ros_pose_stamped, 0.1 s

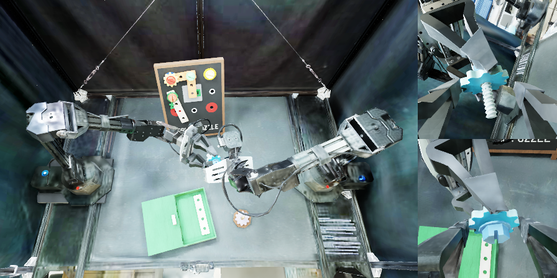R -16 -41 243, 54 43 -73, 33 -90 -29, 53. L -6 -35 239, -52 -86 2, -34 18 -92, 58. Camera -286 -20 962, 44 -1 -90, -1 -100 0
right_pose: {position: {x: -0.0157, y: -0.0414, z: 0.2431}, orientation: {x: -0.922, y: -0.113, z: -0.315, w: 0.195}}
right_gripper: {position: 0.0530}
left_pose: {position: {x: -0.0063, y: -0.0349, z: 0.2385}, orientation: {x: -0.052, y: -0.698, z: 0.638, w: 0.322}}
left_gripper: {position: 0.0578}

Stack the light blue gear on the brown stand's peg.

right_pose: {position: {x: -0.0144, y: -0.0407, z: 0.2439}, orientation: {x: -0.922, y: -0.113, z: -0.316, w: 0.195}}
right_gripper: {position: 0.0118}
left_pose: {position: {x: -0.0193, y: -0.0377, z: 0.2394}, orientation: {x: -0.058, y: -0.695, z: 0.637, w: 0.328}}
left_gripper: {position: 0.0586}
